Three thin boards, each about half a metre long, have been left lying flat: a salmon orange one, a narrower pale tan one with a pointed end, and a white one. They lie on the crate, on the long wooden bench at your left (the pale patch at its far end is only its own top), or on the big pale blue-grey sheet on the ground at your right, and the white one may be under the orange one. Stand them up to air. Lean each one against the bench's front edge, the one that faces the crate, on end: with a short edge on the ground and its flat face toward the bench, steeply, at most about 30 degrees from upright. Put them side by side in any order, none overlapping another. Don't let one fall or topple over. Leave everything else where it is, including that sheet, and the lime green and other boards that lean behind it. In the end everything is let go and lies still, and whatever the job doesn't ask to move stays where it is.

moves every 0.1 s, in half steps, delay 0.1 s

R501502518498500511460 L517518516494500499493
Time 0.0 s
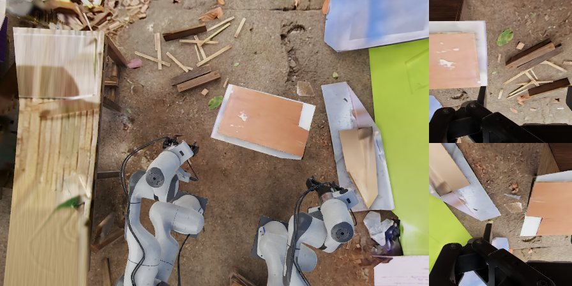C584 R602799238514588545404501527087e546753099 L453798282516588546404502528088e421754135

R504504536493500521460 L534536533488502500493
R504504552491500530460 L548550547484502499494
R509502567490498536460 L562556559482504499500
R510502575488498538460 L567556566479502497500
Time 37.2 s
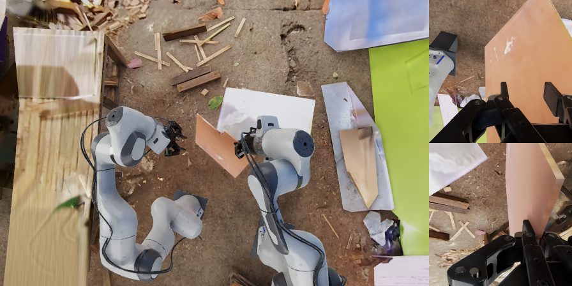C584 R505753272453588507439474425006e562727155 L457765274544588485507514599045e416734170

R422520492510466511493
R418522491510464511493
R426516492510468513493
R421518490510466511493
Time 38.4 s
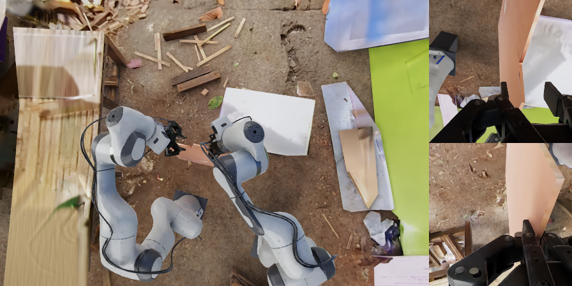C584 R478774269455589491480481404006e558727166 L457765274544588485507514599045e416734170

R462488500507484507493
R464484500507486507493
R465482499505488507493
R470480501505488507493
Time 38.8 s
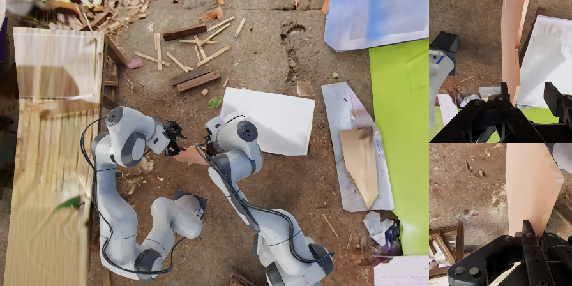C584 R475777268456589490486483402006e557728168 L457765274544588485507514599045e416734170

R470480503505490507493
R470480503505490507493
R470480503505490507493
R474476502503492508493
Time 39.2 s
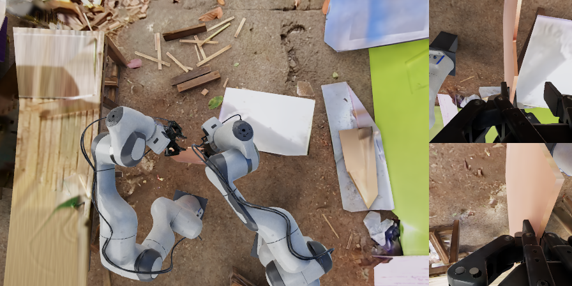C584 R473779268457590489491484402006e557728169 L457765274544588485507514599045e416734170

R480472503503494508493
R484468503503496508493
R486466502503498508493
R486466500503498508493
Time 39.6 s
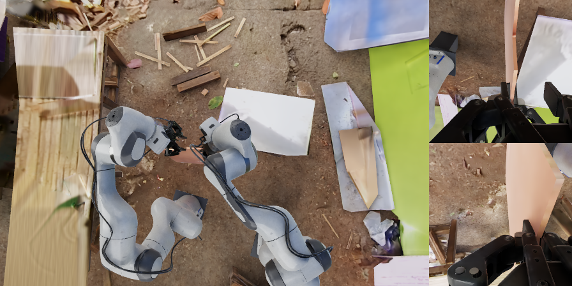C584 R472780268457590489493484402006e556728170 L457765274544588485507514599045e416734170

R486468500503498508493
R488472500501498508493
R489480498499498506493
R493488497499498506493
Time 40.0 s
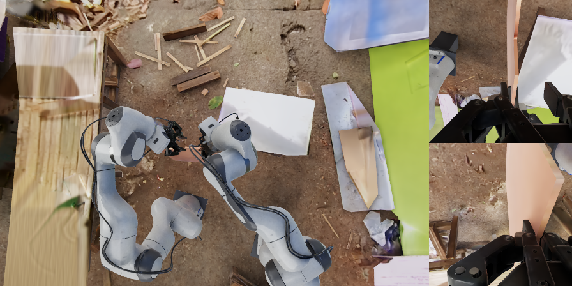C584 R471777269456589490494486401006e556728170 L457765274544588485507514599045e416734170

R497496496
hold
R501502496
R503504495
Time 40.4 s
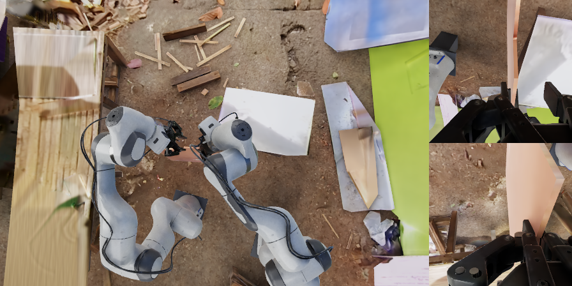C584 R470776269454588490495486401006e556728170 L457765274544588485507514599045e416734170

R501504496
R501502496
R502502498
hold
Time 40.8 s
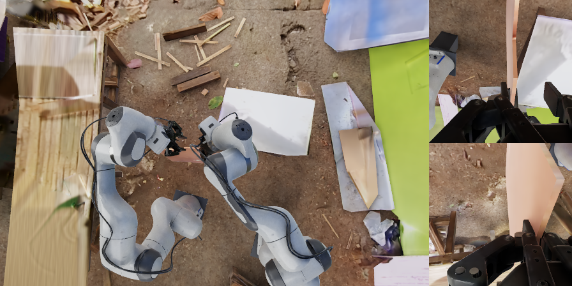C584 R470776269454588489495485401006e556728170 L457765274544588485507514599045e416734170

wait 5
L506514487504500499500
L510530474506498497500
L520550471506498497500
L528564475508496497500
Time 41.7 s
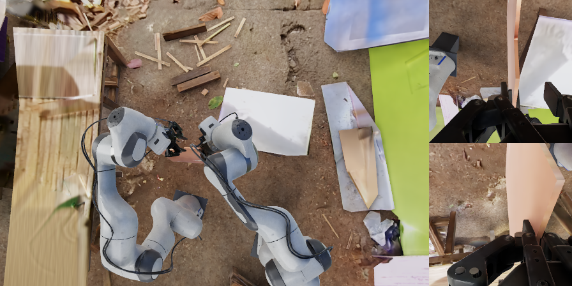C584 R470776269454588489495485401006e556728170 L457767272544588484507514599045e416734169

L531564481508496497500
L532562487508496497500
L525542490508496497500
L515526494506496497500
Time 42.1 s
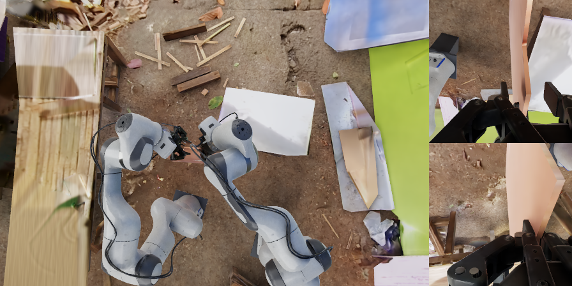C584 R470776269454588489495485401006e556728170 L460775270544588484508514599045e416736165

L510514496506496497460
L508508499508496497460
L508506501508496497460
L506506501508496497468
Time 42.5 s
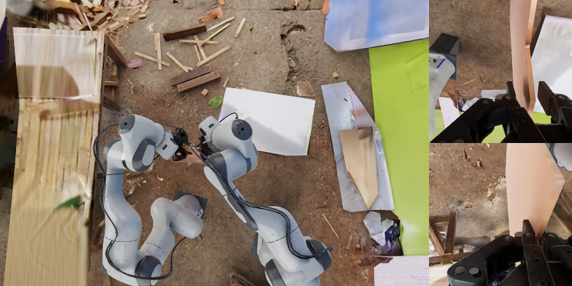C584 R470776269454588489495485401006e556728170 L461776269544588484508514599027e415736164

L506504499506496497478
L504504497502496500488
L504502499500498500494
L502502500500498500494
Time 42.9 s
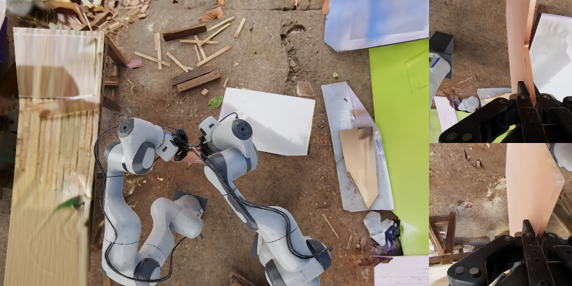C584 R470776269454588489495485401006e556728170 L462777269546588487507511599007e414737162

L502500500500500502494
hold
hold
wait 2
R498500498500502500540
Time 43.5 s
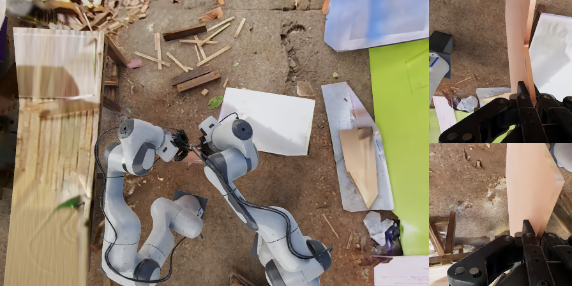C584 R470776269454588489495485401006e556728170 L462777269546588488506510599007e414738161

R498500500500502500540
R498500500500502498540
R503510504499502496532 L499490504
R503518504497500496524 L497484509
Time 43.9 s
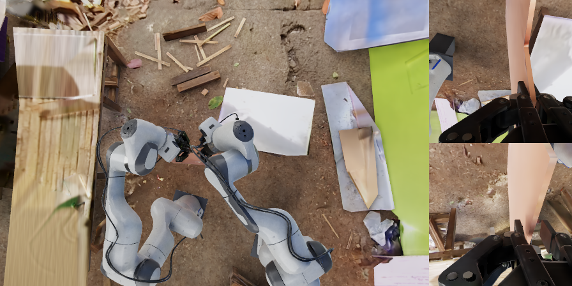C584 R470773268452587490495486401035e557728169 L463779268544589486507512599007e414738161

R503520506497500496515 L497484507
R503520506497500496507 L497486507
R503516504 L497488505
R503512504 L498492502
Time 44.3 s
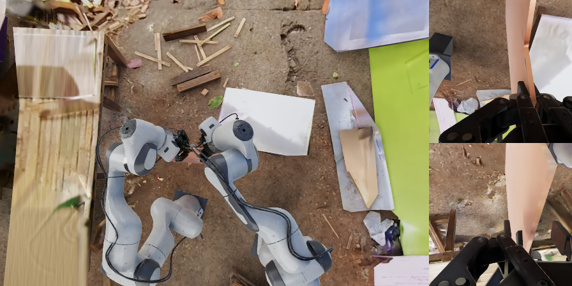C584 R470775268453587489494485401050e557728169 L462778269545589488506510599007e414738161

R502504502
hold
hold
hold
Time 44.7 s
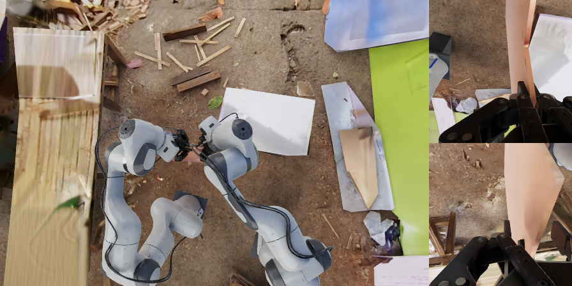C584 R470776269454588489494484401050e556728170 L462777270545589489506510599007e414738161

hold
R515470504
R529444505
R535434507
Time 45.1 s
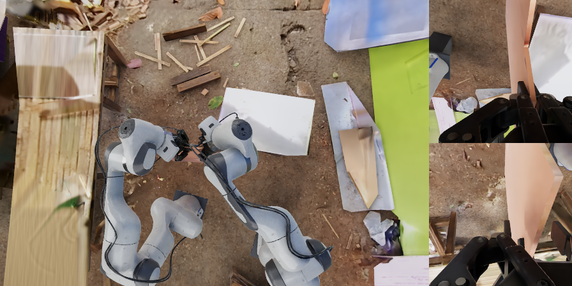C584 R470775269454588489494485401050e556728170 L462777270545589488506510599007e414738162

R546422507
R550416506
R543426505
R529450503 L473512494498490500494
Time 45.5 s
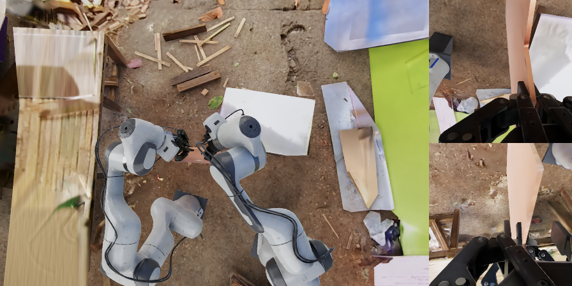C584 R476764270454588490494486401050e557728170 L462777269545589488506511599007e414738162

R516474501 L446524490500480498494
R506492501 L446524488500482500494
L432534480502478498494
L427538475504474499494
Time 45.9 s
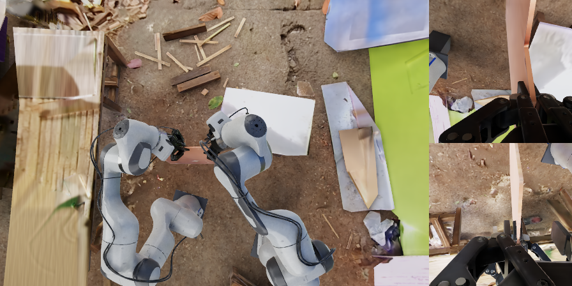C584 R478759270454588491493486401050e558728171 L456779270545588489500512599007e414738160

L423544474504470499494
L419548474506468499494
L420550478506466497494
L420552482508466497494
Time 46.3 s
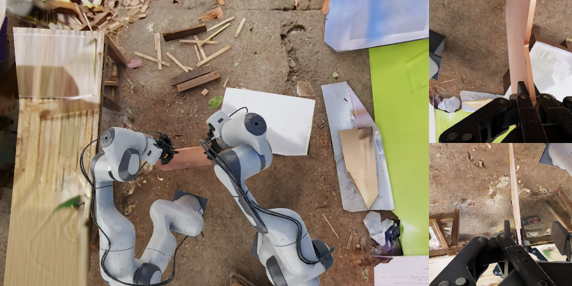C584 R479760270454588489494485401050e557728172 L443784267546589494486514598007e415741154

L446542488508474499494
L446542490508472499494
L442544493508470501494
L430548493508468501494
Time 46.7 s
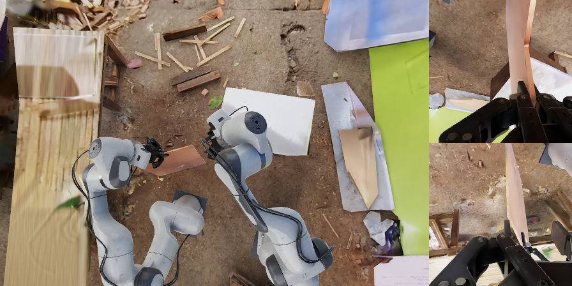C584 R479759271454588489494485401050e557729173 L432789265547588500473514595007e416745148

L444540495508474501494
L444540495508474499494
L441542497508470501494
L431546497508468501494
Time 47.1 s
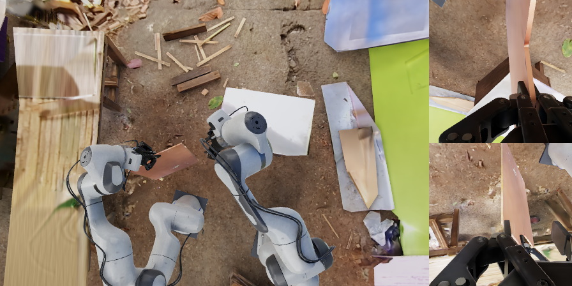C584 R479759271454588489494485401050e557729173 L421794264547588506460515591007e419746144

L447538496508474501494
L445538497508474501494
L441540499508472501494
L432546503509468503494
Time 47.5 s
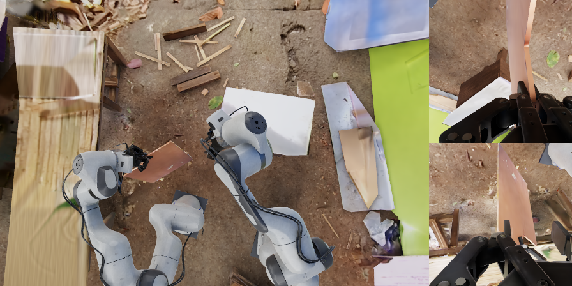C584 R479759271454588489494485401050e557729172 L409800263545588513447514583007e421747142

L446538503509474503494
L444540503509472503494
L438540506507470503494
L428546505507468503494
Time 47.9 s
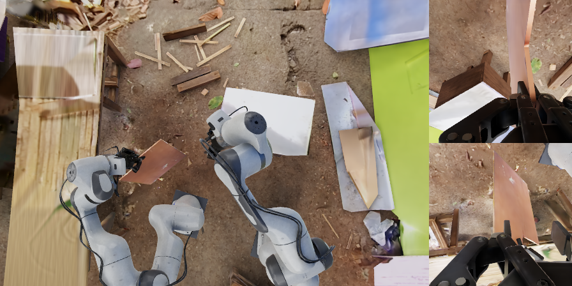C584 R479759271454588489494485401050e557729172 L399805263543588521435513575007e423748141

L444540505505474503494
L440542507505474503494
L437542510505472503494
L425546512505468503494
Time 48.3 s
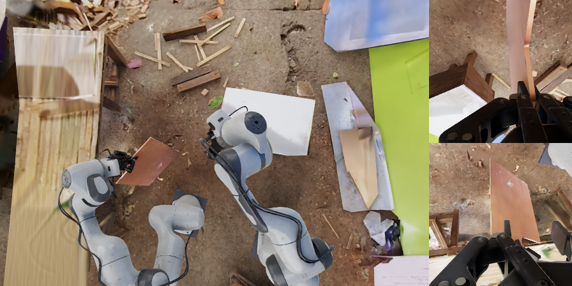C584 R479759271454588489494485401050e557729172 L390810263540588526427513567007e424747142

L441540509505474503494
L438540508503474504494
L433540511503472504494
L423544512503468504494
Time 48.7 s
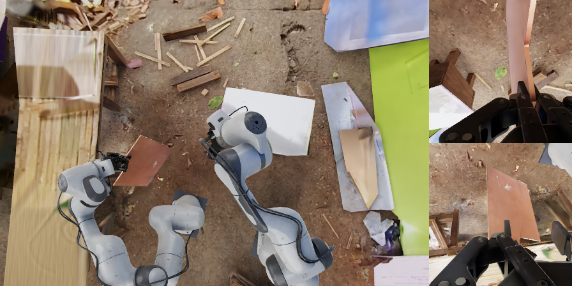C584 R479759271454588489494485401050e557729172 L379815264536588532418513556007e424745144

L437534510503474504494
L433534511503474506494
L427534514503472506494
L418538517505468505494
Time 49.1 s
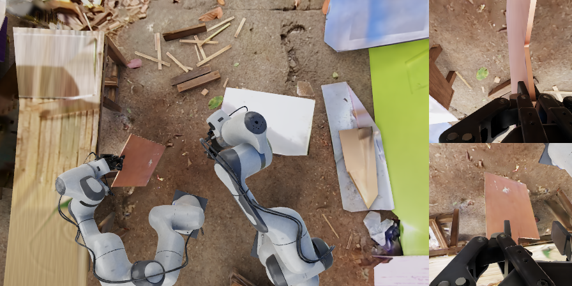C584 R479759271454588489494485401050e557729172 L369821264531588536411513544007e423742148

L435528514505474503494
L436528520504474501494
L433528527504472501494
L428532530504470501494
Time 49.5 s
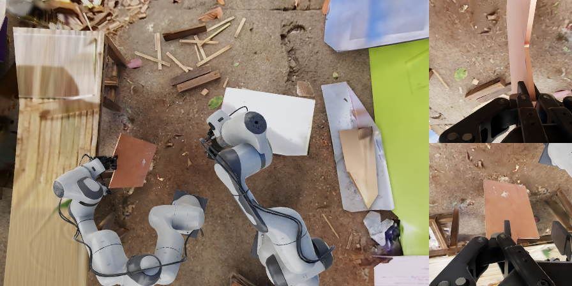C584 R479759271454588489494485401050e557729172 L358827265524588540406512531007e421740153

L442526528504476501494
L447524525504478501494
L453518524504480501494
L457516521506482501494
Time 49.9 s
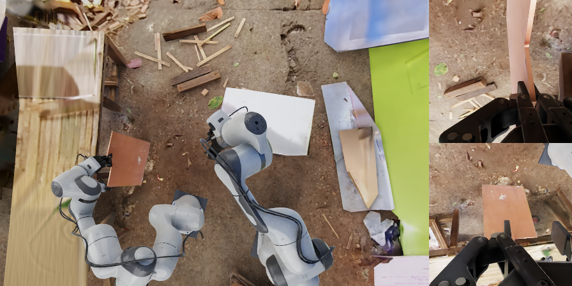C584 R479759270454588489494485401050e557729172 L348832267519589543402512518007e418738159

L463512520506484501494
L468510517506486501494
L474508516506488501494
L478506516507490503494
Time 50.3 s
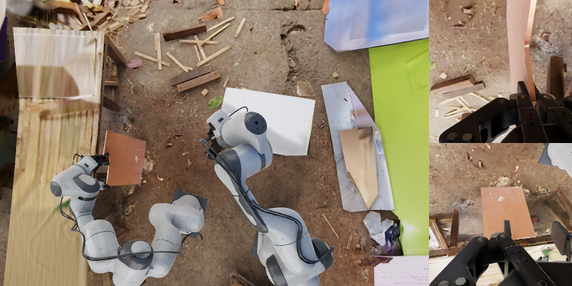C584 R479759270454588489494485401050e557729172 L342835268515589544401512511007e416736164

L480504515507490503494
L482504515506490501494
L482504515506490501494
L486502514506492501494
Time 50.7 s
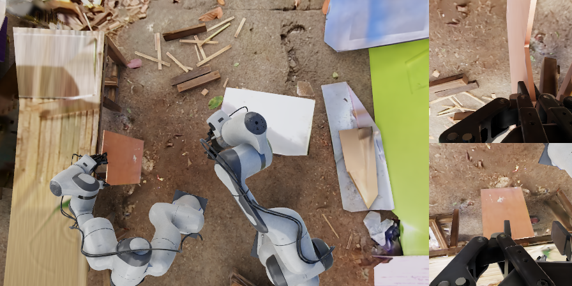C584 R479759270454588489494485401050e557729172 L340836269514589544401512507007e415736166

L492500513507496503494
L496498511507496503494
L498496511506498501494
L500496510506498501494
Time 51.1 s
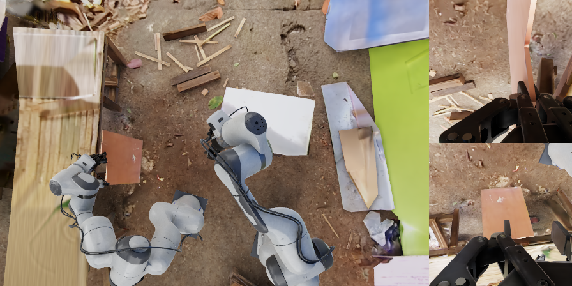C584 R479759271454588489494485401050e557729172 L339836269513589544401511505007e414735167

L500496510506498501494
L499496508506498501494
L501498506
L505500503
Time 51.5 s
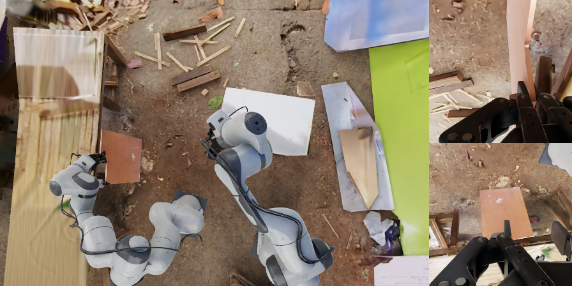C584 R479759271454588489494485401050e557729172 L338836270512588546401511504007e414735167

L507502503
L506502501
L506500501
L504498501
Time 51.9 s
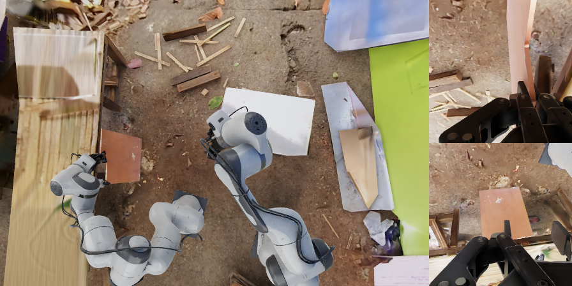C584 R479759271454588489494485401050e557729172 L338836270512588546401511504007e414735167

L502496502
hold
hold
hold
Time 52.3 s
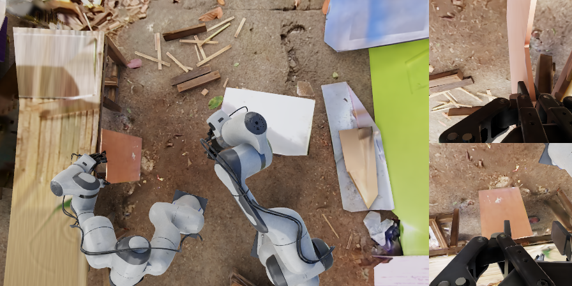C584 R479759271454588489494485401050e557729172 L338836271512588547401511504007e414736166

hold
hold
hold
hold
R526516496500504498530 L491510497500500498494
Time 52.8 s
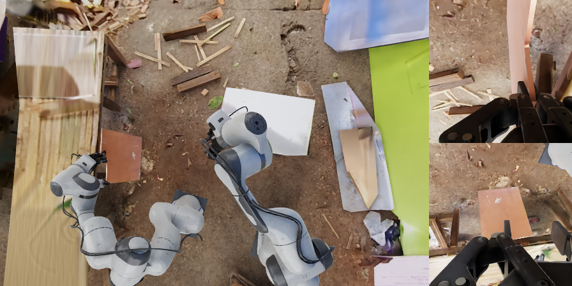C584 R479759271454588489494485401050e558728172 L338836271512587547401511505007e414736166

R551532492497508496530 L483516495499500496494
R573546488497512496526 L475524494501502494494
R563538488499510496517 L475518498
R566538481499510496509 L478512501
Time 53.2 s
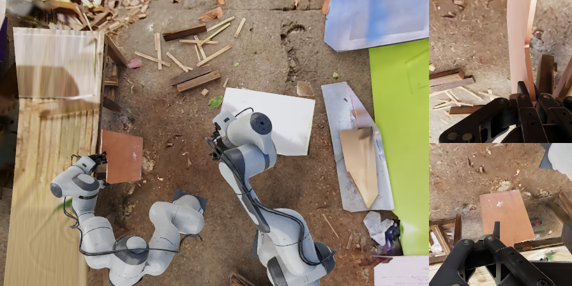C584 R485764271455588489491483402075e559728169 L337839270514587548401513505007e412736166

R568542479499512496500 L480504503497500496494
R577548478499514496500 L481504505
R562538480499510496500 L482502503
R564540480499510496500 L484502501
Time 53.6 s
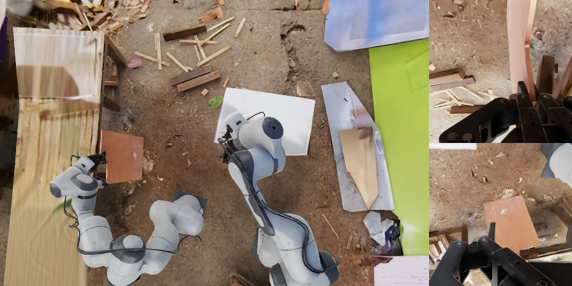C584 R495770270456589491485482403080e561727163 L336841270515586548401515505007e410737167

R566542479499512496500 L484504501
R576548480499514496500 L482506499
R562538484499510496500 L484506499
R564538482499510496500 L483508497496502499494
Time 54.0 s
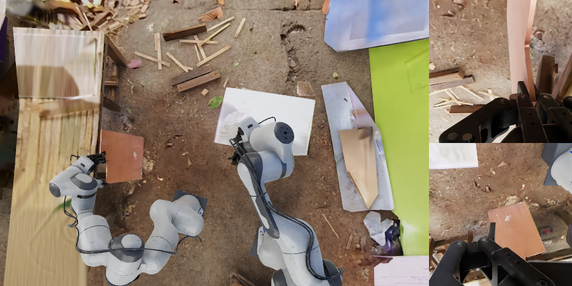C584 R504776268456589492479481404080e562727157 L335841271516586549401515505007e408738168

R568542483499512494500 L483512495
R576548482499512492500 L485514494
R562538484501510494500 L489514492
R567540485501510492500 L490514489
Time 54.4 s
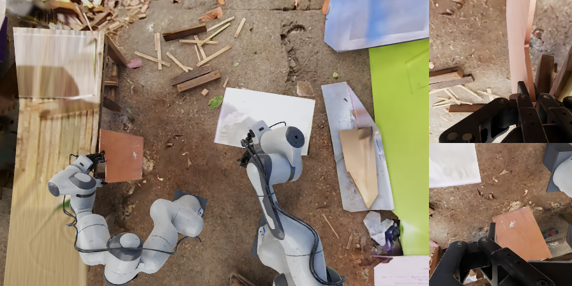C584 R515783266456590493473479406080e563727152 L334842272516586549401516505007e407738169

R572542484500510490500 L492512487
R582548483500512490500 L494512487
R567538485501510492500 L494512487
R569538485501510492500 L494512487496502499515
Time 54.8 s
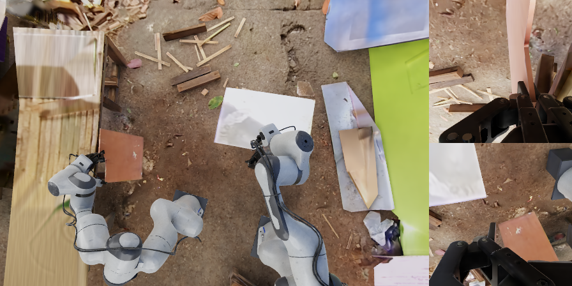C584 R523789265457590495468479408080e564727149 L334842272516586549401516505007e406738169

R572540484500510490500 L496512486496502499515
R582546483498512488500 L498510486496502499514
R567536485498508490500 L500506490496500499505
R569538485498508490500 L496488486
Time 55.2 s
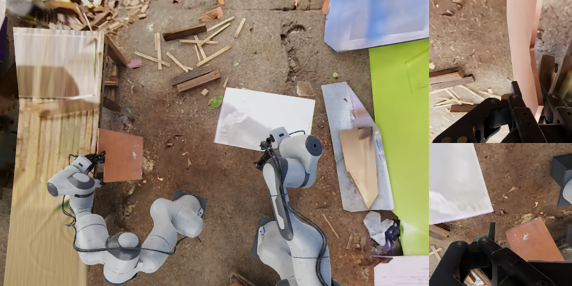C584 R534796263458591496462478410080e565727146 L333842271517585549402516506021e406738169

R573540486500510490500 L491466481
R583546485500512490500 L488446476
R567534485500508490500 L489448480
R569536485498508490500 L498444486496498499500
